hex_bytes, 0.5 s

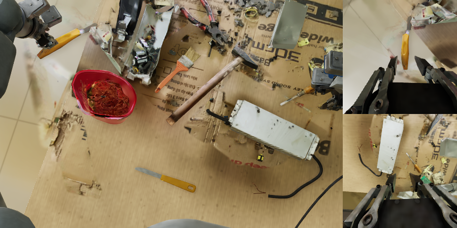R 383 1027 319, -8 100 0, 15 1 99, 39. L -342 1116 539, 12 95 28, 56 17 -81, 47. Camera 1192, 0 96 27, 100 0 0

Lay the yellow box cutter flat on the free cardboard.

8008008008008008009B27B78178F980980380686D
